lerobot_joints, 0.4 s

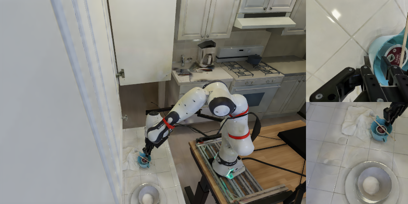R joints -9 16 -15 -132 34 149 -4, 497 -202 66, 17 16 -97, 74 63 23, 24. Camera 656 510 1082, -21 -77 -60, -96 26 0
{"j1.pos": -9.1, "j2.pos": 16.2, "j3.pos": -15.2, "j4.pos": -132.4, "j5.pos": 34.2, "j6.pos": 149.4, "j7.pos": -3.8, "grip.pos": 28}

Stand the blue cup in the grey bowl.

{"j1.pos": -9.1, "j2.pos": 16.4, "j3.pos": -15.1, "j4.pos": -132.4, "j5.pos": 34.2, "j6.pos": 150.1, "j7.pos": -3.8, "grip.pos": 25}
